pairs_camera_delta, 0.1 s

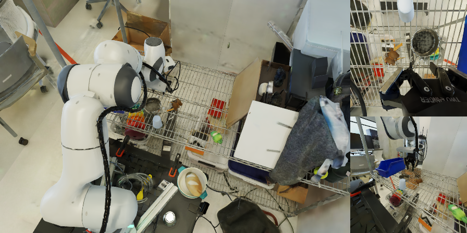R -86 -134 1286, 0 51 86, -95 -26 16, 53. Camera 1096, 0 -51 -86

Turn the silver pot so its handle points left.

position x=+5 y=-1 z=+26 rotation rx=+0.0 ry=+6.7 rz=+12.3 grip=+1
